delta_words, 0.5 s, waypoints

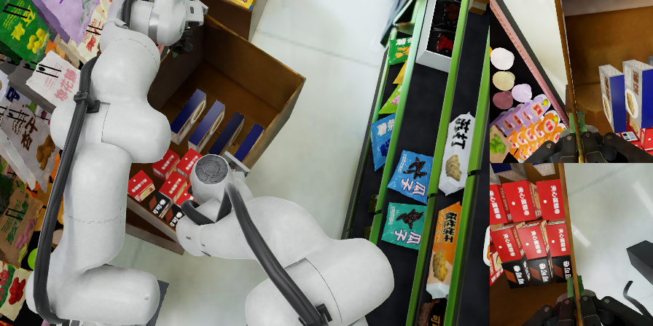R 11 1303 297, 0 100 -1, 82 0 -57, 5. L -107 1307 779, 0 100 -1, 82 0 -57, 5. Camera 1818, 8 95 31, 100 -8 0

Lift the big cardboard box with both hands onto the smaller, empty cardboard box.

R up 3 open 42 L up 3 away 1 open 43
